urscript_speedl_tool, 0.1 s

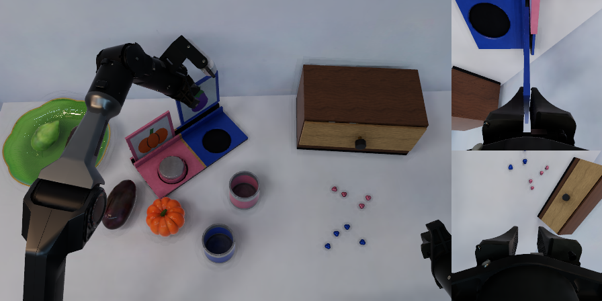R 324 663 194, 9 74 66, -42 -58 70, 26. L -86 702 552, 46 81 37, -62 -1 79, 5. Camera 855, -2 87 49, 100 2 0

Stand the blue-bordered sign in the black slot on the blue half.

speedl(in_tool([0.000, 0.000, 0.000, 0.00, 0.00, 0.00]), a=5) # right
rq_move(185) # right
speedl(in_tool([-0.002, -0.002, 0.002, 0.00, 0.00, 0.00]), a=5) # left
rq_move(255) # left
